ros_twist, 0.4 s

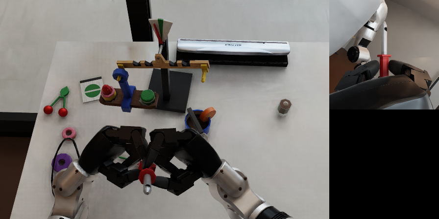R 199 18 169, -52 82 25, 74 28 62, 15, tips -12 67 124, -12 90 121, -48 37 56. L 217 18 147, -59 -76 27, 73 -35 59, 9, tips 19 77 119, 23 92 124, 51 42 48. Camera -3 -26 708, 50 2 -87, -2 -100 -4

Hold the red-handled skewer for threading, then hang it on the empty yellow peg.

right_twist: {linear: {x: 0.000, y: 0.000, z: 0.000}, angular: {x: 0.00, y: 0.00, z: 0.00}}
right_gripper: {position: 0.000}
right_thumb: {thumb_x: 0.000, thumb_y: 0.000, thumb_z: 0.000}
right_index: {index_x: 0.000, index_y: 0.000, index_z: 0.000}
right_middle: {middle_x: 0.000, middle_y: 0.000, middle_z: 0.000}
left_twist: {linear: {x: 0.000, y: 0.000, z: 0.000}, angular: {x: 0.00, y: 0.00, z: 0.00}}
left_gripper: {position: 0.023}
left_thumb: {thumb_x: 0.002, thumb_y: -0.007, thumb_z: 0.002}
left_index: {index_x: 0.002, index_y: 0.007, index_z: 0.003}
left_middle: {middle_x: 0.000, middle_y: 0.000, middle_z: 0.000}
